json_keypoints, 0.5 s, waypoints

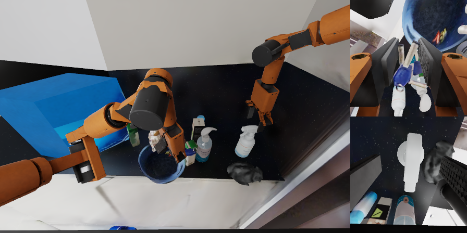R 518 -327 202, 1 -12 -99, -98 -18 1, 71. L 361 -6 213, 14 -11 -98, 85 53 6, 24. Base. Camera 57 1 701, 71 -1 -70, -1 -100 1
{"right": {"points": [516.6, -312.7, 321.2, 563.0, -319.3, 201.8, 473.8, -335.7, 202.5]}, "left": {"points": [344.4, 6.7, 331.6, 379.8, 5.2, 214.8, 342.5, -18.0, 212.1]}, "base": [0.0, 0.0, 0.000]}

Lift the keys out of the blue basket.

{"right": {"points": [516.7, -313.2, 321.1, 563.6, -319.5, 201.6, 473.0, -336.2, 202.4]}, "left": {"points": [399.2, 8.4, 325.5, 432.8, -0.5, 209.2, 400.2, -17.9, 207.0]}, "base": [-0.9, -0.4, -0.001]}
